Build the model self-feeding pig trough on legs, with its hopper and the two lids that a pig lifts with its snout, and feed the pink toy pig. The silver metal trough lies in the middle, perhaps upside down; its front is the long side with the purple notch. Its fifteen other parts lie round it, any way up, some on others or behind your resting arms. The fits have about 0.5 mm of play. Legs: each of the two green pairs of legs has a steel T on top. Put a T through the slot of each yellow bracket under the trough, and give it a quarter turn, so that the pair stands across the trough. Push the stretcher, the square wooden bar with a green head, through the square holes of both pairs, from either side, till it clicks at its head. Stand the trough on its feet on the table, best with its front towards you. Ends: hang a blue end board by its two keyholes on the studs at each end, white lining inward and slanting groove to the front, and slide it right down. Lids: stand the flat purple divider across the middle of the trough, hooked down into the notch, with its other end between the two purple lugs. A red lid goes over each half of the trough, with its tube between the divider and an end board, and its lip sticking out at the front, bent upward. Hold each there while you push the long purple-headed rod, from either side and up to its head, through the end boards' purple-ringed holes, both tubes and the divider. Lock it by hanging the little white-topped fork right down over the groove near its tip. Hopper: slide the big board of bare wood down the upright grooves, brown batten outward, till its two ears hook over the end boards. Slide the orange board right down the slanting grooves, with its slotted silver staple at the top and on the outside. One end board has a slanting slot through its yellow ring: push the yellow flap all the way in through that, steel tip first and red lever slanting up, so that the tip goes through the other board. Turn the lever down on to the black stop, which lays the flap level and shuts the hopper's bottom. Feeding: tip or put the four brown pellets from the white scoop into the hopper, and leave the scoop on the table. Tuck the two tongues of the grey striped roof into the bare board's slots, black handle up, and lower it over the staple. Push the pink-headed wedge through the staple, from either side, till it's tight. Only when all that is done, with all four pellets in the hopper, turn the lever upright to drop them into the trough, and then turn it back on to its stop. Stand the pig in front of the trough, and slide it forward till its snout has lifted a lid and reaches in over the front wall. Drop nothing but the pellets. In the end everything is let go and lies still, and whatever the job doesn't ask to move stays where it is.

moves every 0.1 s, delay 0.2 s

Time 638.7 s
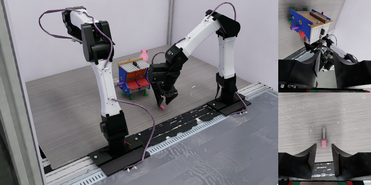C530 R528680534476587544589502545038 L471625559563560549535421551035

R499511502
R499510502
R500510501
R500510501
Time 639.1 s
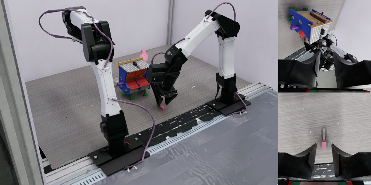C530 R527680534476587544589502545038 L471625559563560549535421551035

R500509501
R500506501
R499502501
hold
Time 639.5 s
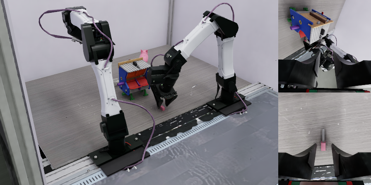C530 R528683534477587544589500545038 L471625559563560549535421551035

hold
hold
hold
R500499500500500500461
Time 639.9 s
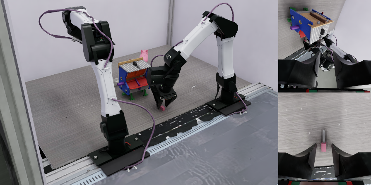C530 R527683534477587544589501545038 L471625559563560549535421551035

R500499500500500500461
R500499500500500500475
R500499500500500500490
R500499500500500500490
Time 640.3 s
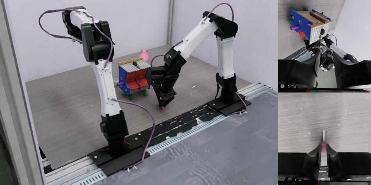C530 R527683534477587544589501545011 L471625559563560549535421551035

R499499500500500500490
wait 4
R500480500 L502482481507501504500
R501461500 L504465462514501509500
R502451497498498499490 L510464447520508526500
R502447494497497500490 L516466439525514542500
R506448497493485496490 L510481444525517553500
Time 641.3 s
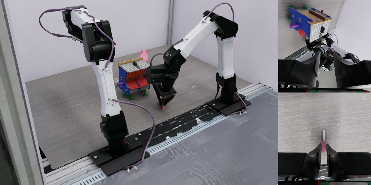C530 R526677534477587544589501545011 L473620553561560551541420544035

R511451500490474491490 L503500452520518556500
R511446508488462490490 L488512464516517557500
R509438513487453491490 L474516473514515559500
R507438516489444495490 L465513479513514560500
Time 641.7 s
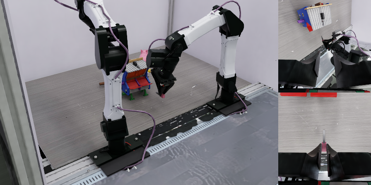C530 R526663536473590535581502558011 L479611535539571559581443514035

R506441517491438498490 L461506481513514562500
R503456517494438499490 L458498485512513562500
R498467515496440500490 L455493489511512563500
R494476513497446503490 L455488495510511563500
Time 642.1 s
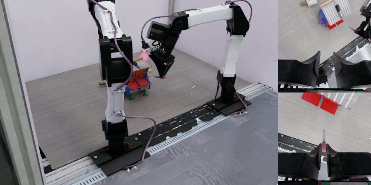C530 R526645546465593514548504588011 L474613525510576564600493493035

R491482512498451504490 L455485498508509563500
R489487511498458505490 L460481505507508563500
R487488510498462507490 L465477509506507563500
R485490508497467508490 L481482520503508562500
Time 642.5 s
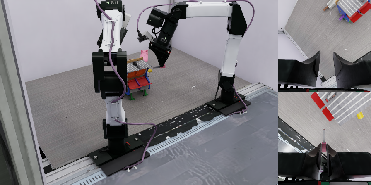C530 R524640555461592500507503600011 L467611522481569570585548476035

R484490507497470508490 L495488528500508561500
R482492507497471509490 L520502536498510556500
R481493506497472509490 L537512540498512550500
R481495507496473510490 L552527538497514539500
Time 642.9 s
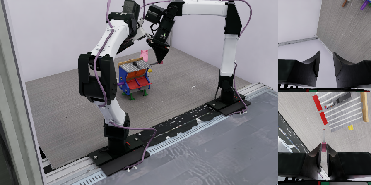C530 R521639561459591491482501598011 L470610528462553576540583461035

R480495508496474510490 L560537534497515530500
R480498509496476510490 L555540524498513520500
R480501510496478509490 L551540517498511514500
R479504499496483507490 L538534510499508508500
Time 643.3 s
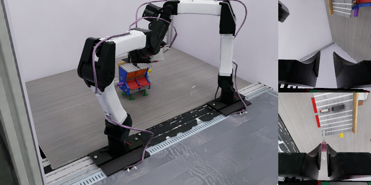C530 R517640568457589483462499593011 L491624539463549579497584446035

R477505489496488506490 L530529506499506505500
R480501483496492505490 L515517503501503503500
R483495484496494506490 L505508501503500501500
R485495485496495506490 L498504501503498501500
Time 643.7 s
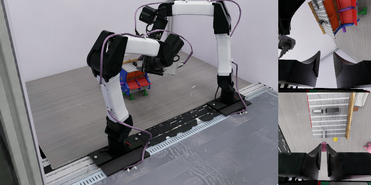C530 R515643571459589480453499588011 L504634541468551580485580442035

R487495487496496505490 L496503500503498501500
R487495487496496505490 L496503500503498501500
R487495487496496505490 L496503500503498501500
R488495488496496505490 L496502500503497501500
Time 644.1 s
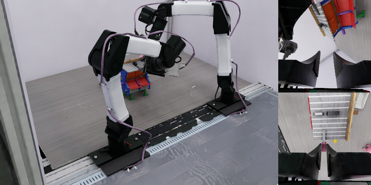C530 R514643570458589479452498588011 L504634541469551580484581443035

R491495492496498504490 L496499500503498501500
R495495496497499503490 L497498500502498500500
R497496499 L498499500
L498499499
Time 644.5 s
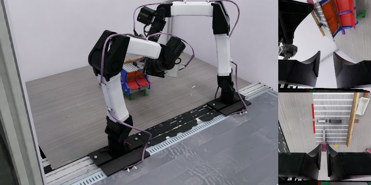C530 R511642567456586475450499586011 L504635541468549581485582444035

hold
R502501502
R502501502
R502501502
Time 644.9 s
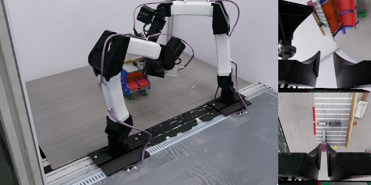C530 R510642567455585474449500586011 L504635541467549581485582445035

R502501501
R502501501
hold
R502501501
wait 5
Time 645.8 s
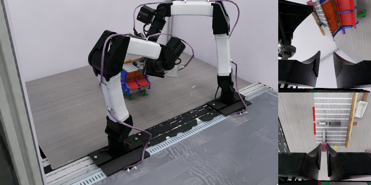C530 R510642567455585474449500586011 L503635541467549581485582444035

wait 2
R500503498501501499490
R499504496501502498490
R498505495502502498490
R497505495502502498490
R495504494
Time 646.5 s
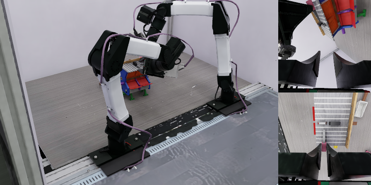C530 R510642567455586475450500587011 L503635541467549581485582444035

R496504497
R496504499
R496503500
R496502500
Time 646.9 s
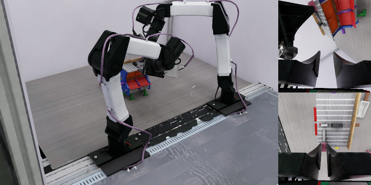C530 R510642565457587475450500587011 L503635541467549581485582444035

R496502500
R496502500
R496502500
R497501500
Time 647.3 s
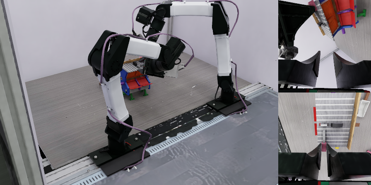C530 R510643565457587475450500587011 L503635541467549581485582444035

hold
hold
hold
hold
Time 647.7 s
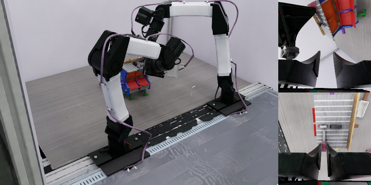C530 R509643565456587477451499587011 L503635541467549581485582444035

hold
R501500498499499500490
R500500496498498499490
R500500496
R500500496
R500499496
R501498497
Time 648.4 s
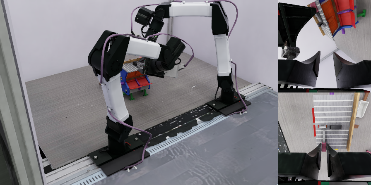C530 R509643565457587476451499587011 L503635541467549581485582444035

R501498497
R501498497
R501498497
R501498498
R500498499
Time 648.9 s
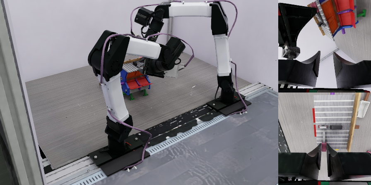C530 R509643565457587475450500587011 L503635541467549581485582444035

R499498499
hold
hold
hold
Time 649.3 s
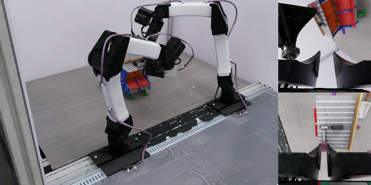C530 R509643564457587474450501586011 L503635541467549581485582444035

hold
hold
R498500501
R498500500
R498500500
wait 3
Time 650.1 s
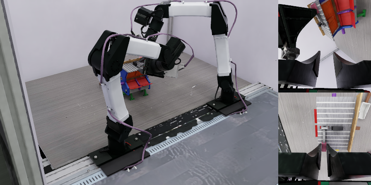C530 R509643564457587474449501586011 L503635541467549581485582444035

hold
R499500502500501501490
R500499503
R500499503
R500499503
R500499503
R500499503
R500499503
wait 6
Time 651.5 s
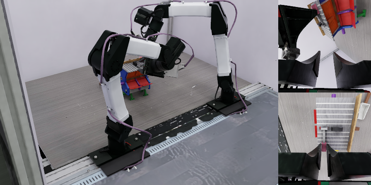C530 R508643564457586474450500586011 L503635541467549581485582444035

R499500499
R496499497
R494499495501499501490
R491498493
R490498494
R489498493
R488499492
R487500493
R487501493
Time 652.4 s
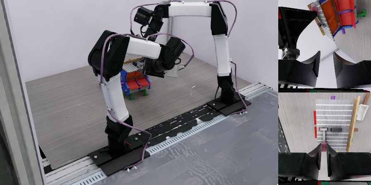C530 R507642564456586474449500586011 L503635541467549581485582444035

R490502495501501499490
R493503496
R494503497
R494502498
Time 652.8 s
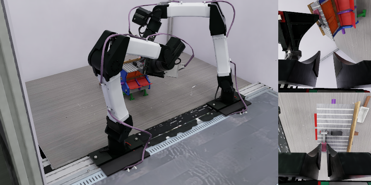C530 R506643562456586473449501586011 L503635541467549581485582444035

R495502498
R495502498
R495503498
R495502498
R496502499
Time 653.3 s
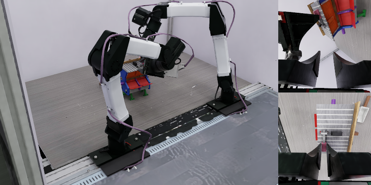C530 R505643562456586474450501586011 L503635541467549581485582444035

hold
hold
hold
hold
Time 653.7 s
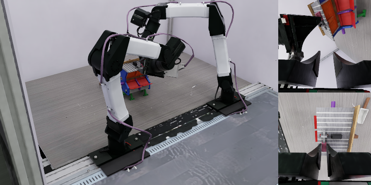C530 R504643562456586475450500586011 L503635541467549581485582444035

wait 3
R501500500499500499514
R501500500499500499508
R501500500499500499507
R503501500
R504501499
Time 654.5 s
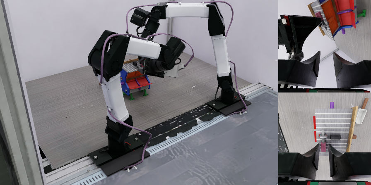C530 R503643562456586475450499587019 L503635541467549581485582444035

R503501500
R502501500
R508502503
R513503505
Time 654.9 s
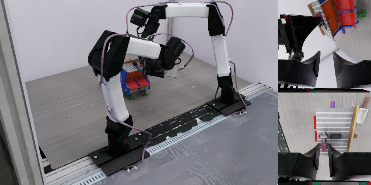C530 R504643562457587475450500587019 L503635541467549581485582444035

R517504506
R518503506
R518501506
R515502505500498500500
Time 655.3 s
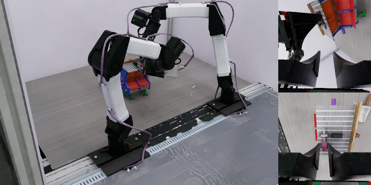C530 R507644563457587474450501587019 L503635541467549581485582444035

R514499507501499501500
R514497510
R513497508
R510497506
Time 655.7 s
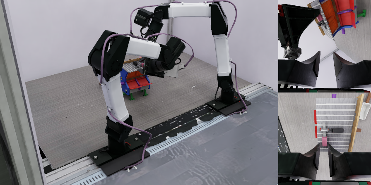C530 R509644564457586474450501587019 L503635541467549581485582444035

R508497501
R507497499
R507497499
R507497499
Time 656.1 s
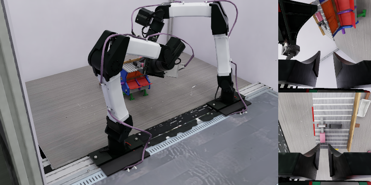C530 R510644566457587475451501587019 L503635541467549581485582444035

R507497499500499501481
R504497500500500502481
R502498501500500501489
hold
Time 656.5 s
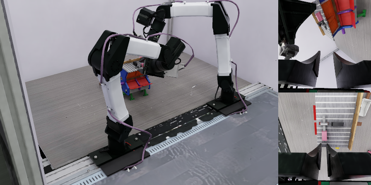C530 R512643566457587475450500586000 L503635541467549581485582444035

R497501500
R497501499
R497501499
R497501500
R498501500
R497501500
R498501500
R498501500
R498501500
R498501500
R498501500
R498501500
R498500500
hold
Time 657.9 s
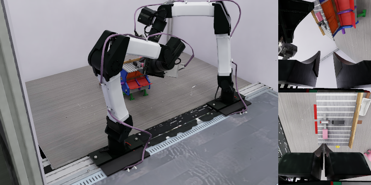C530 R512643566457586475450500586000 L503635541467549581485582444035

hold
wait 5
R497498499
R494498498
R492498497501500501500
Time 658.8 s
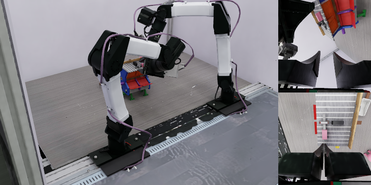C530 R511643566456586475450500586000 L503635541467549581485582444035

R492499496
R494500495
R494500494
R493500494
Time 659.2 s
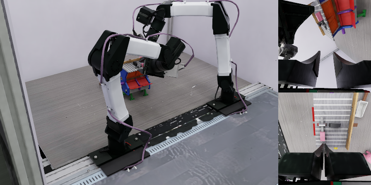C530 R509642566455586475450499586000 L503635541467549581485582444035

R493501494
R492501494
R496503495
R499504496501501498500
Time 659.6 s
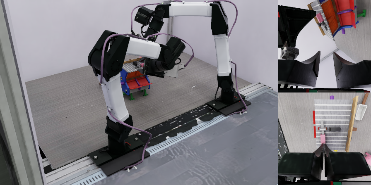C530 R507642564455585474449499586000 L503635541467549581485582444035

R500504497
R500504497
R500504497
R500504498
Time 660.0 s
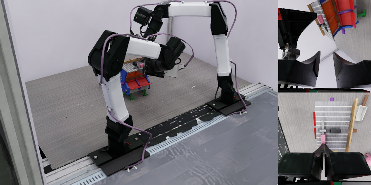C530 R507642564455585474450500587000 L503635541467549581485582444035

R500504498
R500504498
R500504498
R500503498
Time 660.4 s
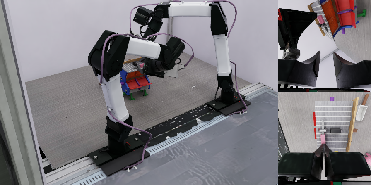C530 R507642564455586475450499587000 L503635541467549581485582444035

R500503499
R500503499
R500503499
R500502499
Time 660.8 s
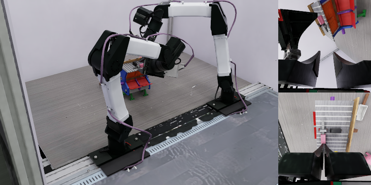C530 R507643564456586476451499587000 L503635541467549581485582444035

R500502499
R502501501
R505500503
R507497506500501501500
R509495508
R509495508
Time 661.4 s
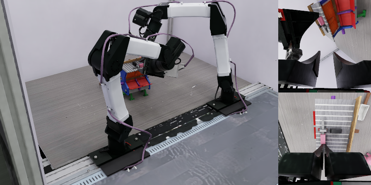C530 R507644563457587476450500587000 L503635541467549581485582444035

R508494507
R508494506
R508493505
R507493505
R507493504
